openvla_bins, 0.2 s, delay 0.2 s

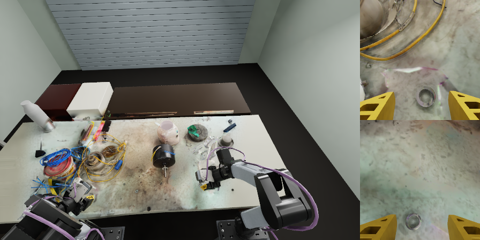R 108 311 805, -68 48 55, -17 -84 52, 44. L -451 359 770, 22 -1 98, 83 53 -18, 47. Camera 847, -1 -67 -75

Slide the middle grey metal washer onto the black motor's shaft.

128 128 128 129 128 128 121 128 128 128 128 128 128 127
